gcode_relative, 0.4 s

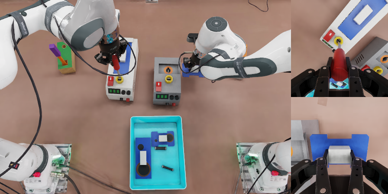R 420 -207 126, 1 0 -100, -4 -100 0, 41. L 373 160 304, -4 -1 -100, 60 -80 -1, 27. Camera -38 27 1054, 32 1 -95, -1 -100 -1

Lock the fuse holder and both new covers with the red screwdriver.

T1 G91 G1 X0.0 Y0.0 Z0.0 A0.0 B0.0 C0.0 S0.9
T2 G91 G1 X-0.5 Y0.5 Z-9.1 A0.1 B-0.1 C0.4 S0.2
